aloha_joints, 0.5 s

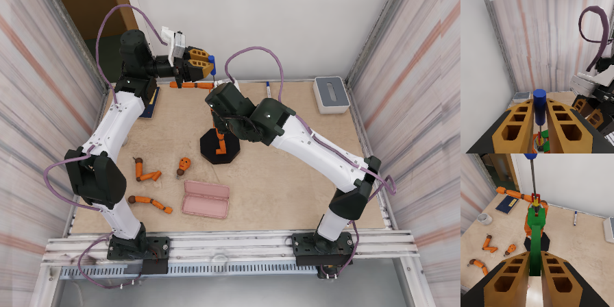R joints 57 96 110 -61 30 28, 299 6 345, 73 23 -64, 30 -95 0, 14. L joints -14 100 98 8 74 0, 385 48 448, 4 -100 3, -100 -4 -9, 15. Camera -171 4 939, 50 -1 -87, -2 -100 0
[-0.236, 1.745, 1.709, 0.141, 1.283, 0.003, 0.16, 0.996, 1.684, 1.914, -1.057, 0.515, 0.480, 0.15]

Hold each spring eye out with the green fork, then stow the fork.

[-0.235, 1.750, 1.713, 0.124, 1.293, 0.002, 0.00, 0.974, 1.750, 1.984, -1.063, 0.507, 0.480, 0.00]
